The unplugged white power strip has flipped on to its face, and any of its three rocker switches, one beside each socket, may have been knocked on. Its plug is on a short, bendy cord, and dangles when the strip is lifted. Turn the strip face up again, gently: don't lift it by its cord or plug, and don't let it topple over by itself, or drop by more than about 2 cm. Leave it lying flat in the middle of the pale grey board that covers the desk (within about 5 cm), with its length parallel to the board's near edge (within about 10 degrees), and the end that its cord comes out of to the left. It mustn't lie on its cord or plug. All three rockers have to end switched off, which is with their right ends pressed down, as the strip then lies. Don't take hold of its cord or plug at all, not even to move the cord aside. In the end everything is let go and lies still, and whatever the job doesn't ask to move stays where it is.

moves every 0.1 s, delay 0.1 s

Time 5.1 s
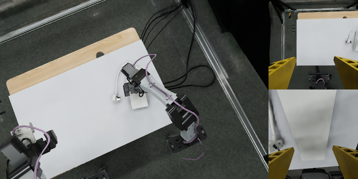C579 R498815312495600496598505518094 L395749253482588543591499541094

R493512506503499503500
R493508506503499502500
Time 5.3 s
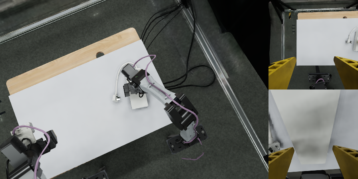C579 R498817312495600496598506518094 L395749253482588543591499541094

R493507505503499502500
R495507504502499502500
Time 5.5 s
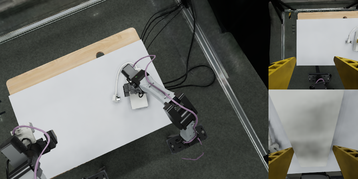C579 R497819313494600497598506518094 L395749253482588543591499541094

R495509503
R496510503
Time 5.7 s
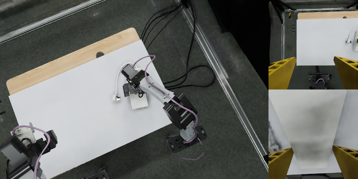C579 R497820313494600497598506518094 L395749253482588543591499541094

R495509503
R495505503
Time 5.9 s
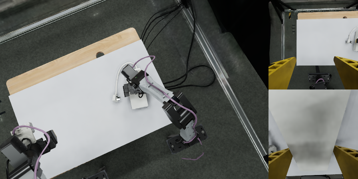C579 R497822313494600497598506518094 L395749253482588543591499541094

R495502503
R496501503
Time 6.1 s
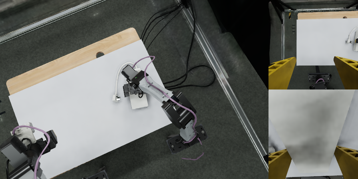C579 R497823313494600497598506518094 L395749253482588543591499541094

R496500503
R496500502
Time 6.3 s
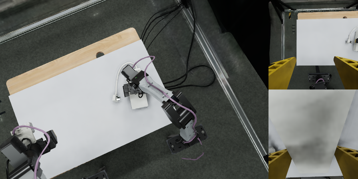C579 R497823313494600497598507518094 L395749253482588543591499541094

R496500502
R497500502
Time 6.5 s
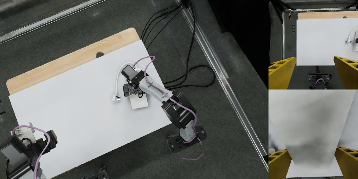C579 R497823313494600497598507518094 L395749253482588543591499541094

R497500501
hold
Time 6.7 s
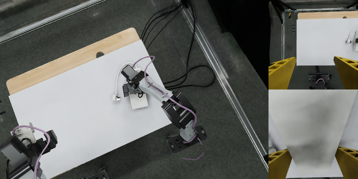C579 R496823314493600498598507518094 L395749253482588543591499541094

hold
hold
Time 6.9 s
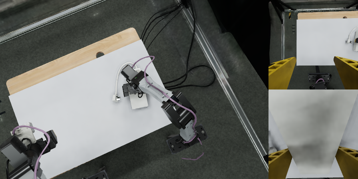C579 R496823314493600498598507519094 L395749253482588543591499541094

hold
hold
R500500501500500500460
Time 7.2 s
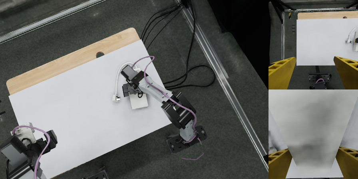C579 R496823314493600498598507519094 L395749253482588543591499541094

R500499501500500500460
R500499501500500500460
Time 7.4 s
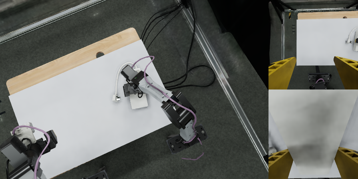C579 R496823314493600498598507519086 L395749253482588543591499541094

R500499501500500500460
R500499501500500500460
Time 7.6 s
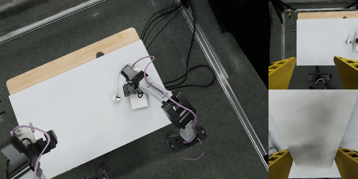C579 R496823314493600498598507519086 L395749253482588543591499541094

R499486502503500502490 L504503506504499498500
R497473504506500505490 L507505511507497496500
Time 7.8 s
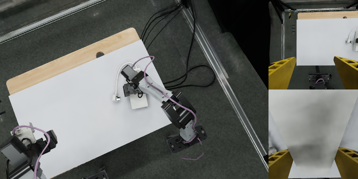C579 R496823314493600498598507519086 L395749253482588543591499541094

R495461507511494507490 L511507516511496494500
R493448509517489509490 L513503518514495493500
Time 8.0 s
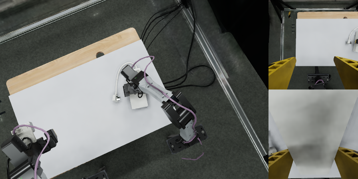C579 R496822314493600499598508519086 L395752254483588544590496543094

R490444511522484510490 L514500521516495493500
R489447513525482510490 L514499522517495493500
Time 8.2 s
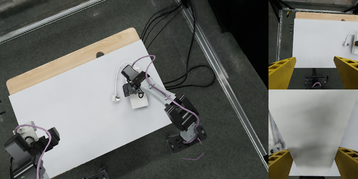C579 R495817314489599503596510525086 L397754256484587548589491545094

R489457515525481509490 L514499523517495493500
R489463517526481509490 L514500523517495492500
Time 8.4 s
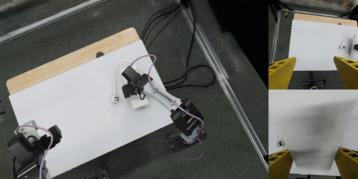C579 R494811314485598510593511535086 L399755258486584552587486547094

R487465519527481510490 L513498524517496492500
R484464520529481511490 L513498524517496491500
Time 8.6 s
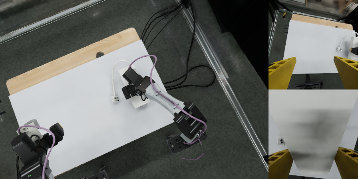C579 R494809314482597516589509545086 L401757261488581557586480548094

R480462521530480513490 L513498524516497490500
R478461522531480514490 L514498524516497490500
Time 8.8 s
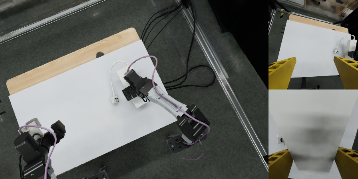C579 R494807315478595522584507554086 L403758264490578561583473548094

R476460523531480515490 L515497524516498490500
R474459524531480515490 L515497524517498490500
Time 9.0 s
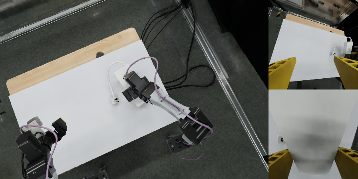C579 R492806316472592528577504563086 L404760267492576565581467548094

R473457524532480516490 L515495524517498490500
R471455523532480517490 L514495524517498490500
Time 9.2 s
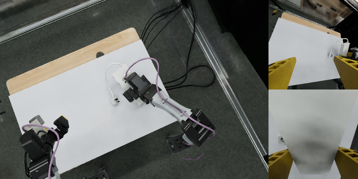C579 R491806317467588533570500571086 L406762269495572569579460547094

R470453522532480519490 L514494524516499489500
R469451522532480519490 L514494524516500488500
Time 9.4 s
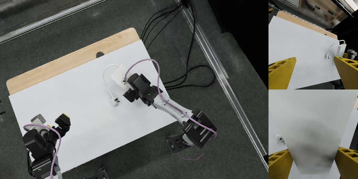C579 R490805318461584538563494578086 L408763272498569573576454546094

R468449522532479520490 L515494524516501488500
R468447521532479521490 L516495524515502488500
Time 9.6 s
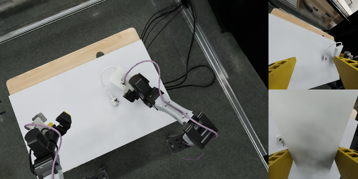C579 R487805319455580540555489583086 L410764275501565576572447544094

R468445520533479522490 L517495524515502488500
R469444520533479522490 L516494524515502488500
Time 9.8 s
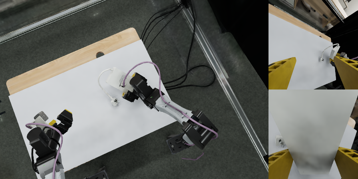C579 R485804319448574542546483587086 L412766278504561579569441541094

R469442520533479522490 L515496524514502488500
R468441519533478523490 L515497524514502487500
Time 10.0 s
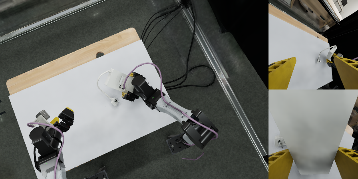C579 R483803320440568542537477590086 L414767281508556583566435538094

R468443518533478523490 L515498524513503487500
R469448515532478522490 L516498524512504486500
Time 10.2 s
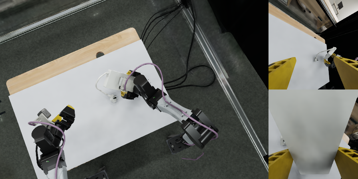C579 R480800322433560543530469590086 L416768284511552585561429535094

R470450512532477521490 L516496524512505487500
R471449511532477521490 L517496524512506487500
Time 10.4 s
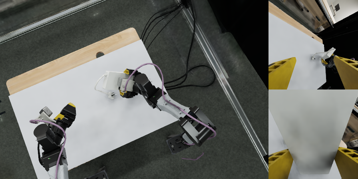C579 R477800323426554541522462590086 L417770287515548587557424532094

R472447510532477521490 L517496523512506487500
R473446509533477521490 L517497523512506486500
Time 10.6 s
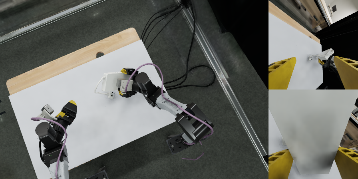C579 R474799324420547537514455588086 L419771290519544588552420528094

R474444508533476521490 L518496522511507486500
R473443508534476521490 L518496522511507487500
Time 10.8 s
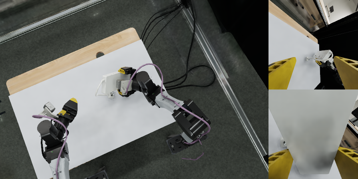C579 R472799325415541532507448585086 L421773293524539589547415525094

R473441508534476522490 L518495521511508487500
R474441507534477522490 L518496520510508487500
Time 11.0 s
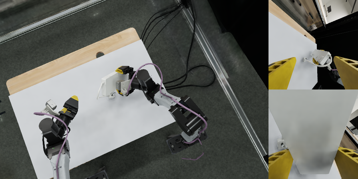C579 R469798326410535526501441581086 L423774296528535589542412521094

R475442505534476521490 L519496520509509487500
R477444504534476521490 L519496520509510487500
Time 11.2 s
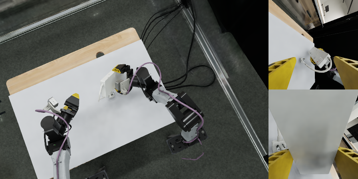C579 R465797327406528519496434575086 L425775299533531589536409518094

R478446503534476520490 L519496519509510487500
R480450502533477520490 L519496519509510487500
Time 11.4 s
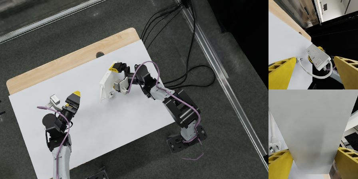C579 R462795328403521512492426567086 L427777302538527589531406515094

R482453500532477519490 L519494519509510487500
R484457499532477518490 L520493519509511488500
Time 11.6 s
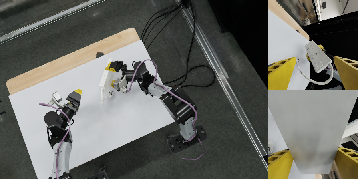C579 R459792328401515503490419557086 L429779305542523588524404513094

R485460499532477517490 L519491519508511488500
R486463499531478516490 L519488521508512489500
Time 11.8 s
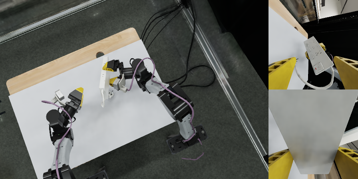C579 R456791329401511496489414550086 L431782307546520586520403512094

R492468499524484513490 L514484515508509493500
R494472499522485512490 L513485514508509493500
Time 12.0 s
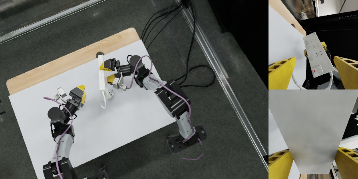C579 R452788329401506484489407536086 L433783311552516584513401510094

R495474499521486511490 L513488512507509493500
R493475501521487511490 L513491513506509493500
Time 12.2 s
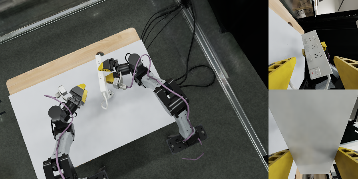C579 R451787328403504477489405529086 L434782312554512583510401508094

R497478501516491509490 L512492509505507495500
R498480501514492507490 L511490507505506496500
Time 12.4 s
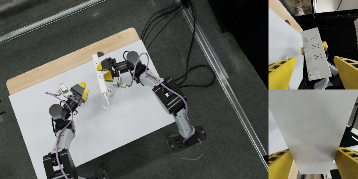C579 R450786329404503472491403521086 L436783314557510581506400507094

R498481501512493507490 L510489507505506497500
R496481502513492507490 L509491509505506497500
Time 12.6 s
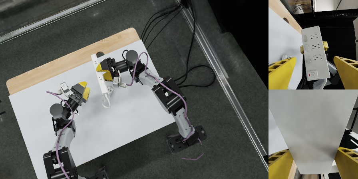C579 R449786328405502468492402516086 L437783315559508580504400507094

R495482502513492507490 L510494509504507496500
R495483502512492507490 L510496509503507496500
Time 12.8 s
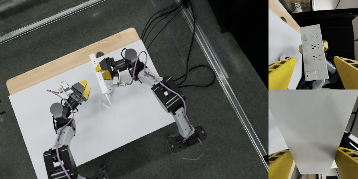C579 R448785329406502465493401512086 L437783316560506580503400506094

R497483502510494506490 L509495506503506497500
R499484501508496505490 L508493504504504498500
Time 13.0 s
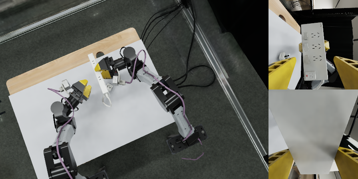C579 R447785329408502462495400508086 L438784317562505578501400506094

R501484501506498504490 L506492502504503499500
R501483502505499504490 L505492502504503500500
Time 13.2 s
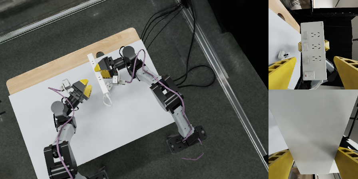C579 R447786329408502460495400506086 L438783318563504578499400506094

R501482503505499504490 L505494502503503500500
R501482503505499504490 L505495502503503500500
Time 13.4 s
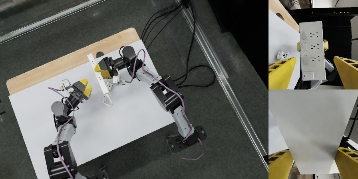C579 R447786329408502460495400506086 L439783318563503577499400505094

R501483502505499504490 L504495502
R501487500503500503490 L503497501
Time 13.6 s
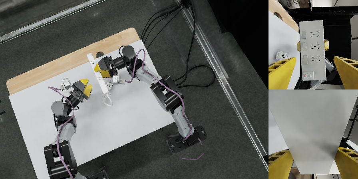C579 R447784329409502459496400504086 L439782318564502577499400504094

R501490499502500502490 L501498500
R501491500
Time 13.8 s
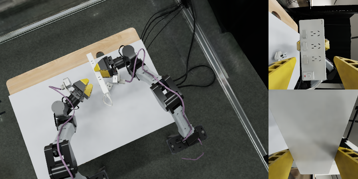C579 R447783329409501459497400503086 L440782318565501576499400502094

R500492500
R500493500
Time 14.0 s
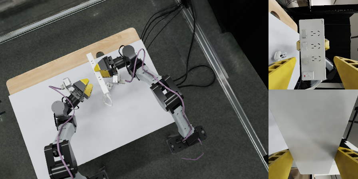C579 R447783329409501459498400502086 L440781318565501576499400502094

R500493500
R500494500
